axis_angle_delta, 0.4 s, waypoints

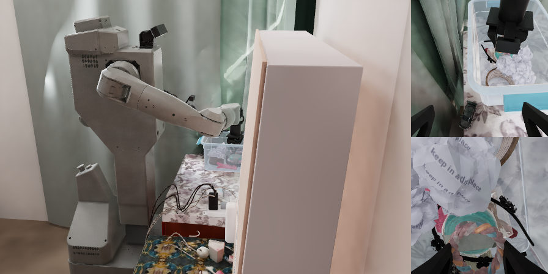R 495 199 94, 1 0 -100, 29 96 0, 47. L 278 289 226, 84 -6 -53, -8 -100 -1, 89. Camera 560 -1747 873, -11 93 -34, 99 12 0

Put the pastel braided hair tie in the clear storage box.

right position: -0.2 -0.1 -0.9; rotation: 0.16 0.39 0.91 0.5; gripper: 6.8
left position: 0.0 0.0 0.0; rotation: 0.20 -0.96 -0.18 0.1; gripper: 8.9
